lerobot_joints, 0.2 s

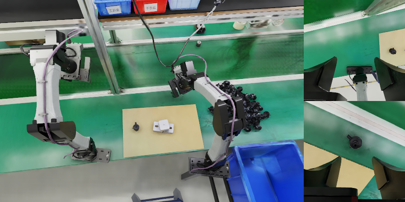R joints 23 109 81 -36 -6 -11, 392 -133 81, 38 28 -88, 58 -82 -1, 71. L joints 11 86 110 -88 6 10, 274 351 300, 44 -3 -90, -1 -100 3, 87. Camera -149 -7 947, 47 3 -88, 10 -100 2
{"right_j1.pos": 22.6, "right_j2.pos": 108.6, "right_j3.pos": 81.4, "right_j4.pos": -35.6, "right_j5.pos": -6.2, "right_j6.pos": -11.0, "right_grip.pos": 82, "left_j1.pos": 11.0, "left_j2.pos": 86.5, "left_j3.pos": 109.7, "left_j4.pos": -88.0, "left_j5.pos": 6.4, "left_j6.pos": 9.6, "left_grip.pos": 100}

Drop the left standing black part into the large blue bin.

{"right_j1.pos": 23.4, "right_j2.pos": 110.6, "right_j3.pos": 81.4, "right_j4.pos": -32.9, "right_j5.pos": -5.8, "right_j6.pos": -10.4, "right_grip.pos": 83, "left_j1.pos": 11.0, "left_j2.pos": 86.5, "left_j3.pos": 109.7, "left_j4.pos": -88.0, "left_j5.pos": 6.4, "left_j6.pos": 9.6, "left_grip.pos": 100}
